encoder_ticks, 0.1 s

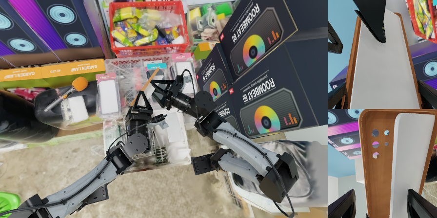R joints 29 71 40 27 -19 98, 329 -64 291, 67 74 -5, -15 7 -99, 55. L joints -64 86 49 35 -51 105, 300 -2 279, 98 -21 -3, 3 29 -96, 77. Camera 97 23 879, 24 -17 -96, -23 -97 11
2376,2853,2508,2359,1829,3166,55,1323,3029,2601,2445,1464,3241,77

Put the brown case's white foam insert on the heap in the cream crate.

2376,2853,2508,2359,1829,3166,54,1325,3031,2601,2445,1461,3241,66
